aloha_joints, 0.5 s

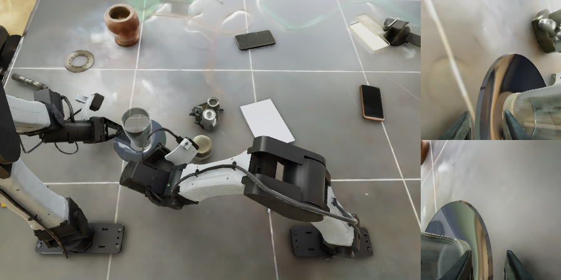R joints 77 128 77 -4 52 103, 238 131 28, 84 16 -51, -30 -65 -70, 26. L joints 18 101 39 -20 57 21, 294 259 28, 34 -77 -54, -28 -63 73, 27. Camera -84 25 720, 46 -4 -89, 1 -100 4
[0.318, 1.763, 0.682, -0.343, 0.999, 0.361, 0.27, 1.340, 2.234, 1.342, -0.078, 0.899, 1.798, 0.27]

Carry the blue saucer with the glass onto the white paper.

[0.319, 1.756, 0.685, -0.337, 0.984, 0.352, 0.27, 1.340, 2.233, 1.337, -0.065, 0.873, 1.791, 0.27]
